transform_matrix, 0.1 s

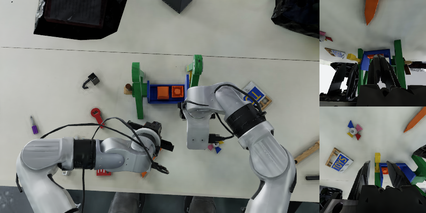R 311 -52 78, 2 0 -100, -9 100 0, 36. L 281 40 60, 55 -18 -81, 22 97 -6, 0. Camera 145 19 834, 24 2 -97, 10 -100 0
right matrix: -0.996 -0.091 0.022 0.311 -0.091 0.996 0.003 -0.052 -0.023 0.000 -1.000 0.078; gripper: 0.036
left matrix: -0.803 0.223 0.553 0.281 0.149 0.973 -0.177 0.040 -0.578 -0.059 -0.814 0.060; gripper: 0.000

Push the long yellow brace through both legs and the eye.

right matrix: -0.994 -0.091 0.066 0.313 -0.091 0.996 0.001 -0.051 -0.066 -0.005 -0.998 0.100; gripper: 0.037
left matrix: -0.697 0.342 0.631 0.257 0.084 0.912 -0.401 -0.016 -0.712 -0.226 -0.664 0.052
